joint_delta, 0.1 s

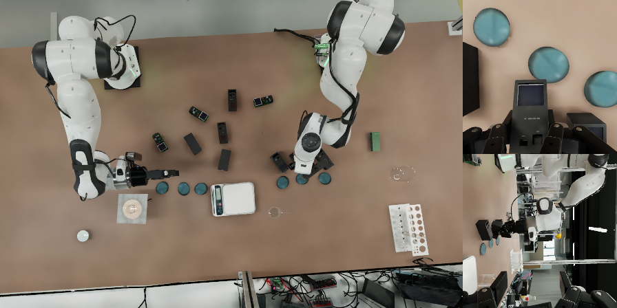R joints 31 23 -34 -127 96 79 126, 508 -242 287, -2 100 1, 1 -1 100, 69. L joints -57 24 26 -134 -5 158 -60, 485 288 48, 12 7 -99, 52 -85 0, 41. Camera 584 -39 1525, -11 1 -99, 7 100 0

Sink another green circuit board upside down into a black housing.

R500500500500499500500499 L340537638434615601349460
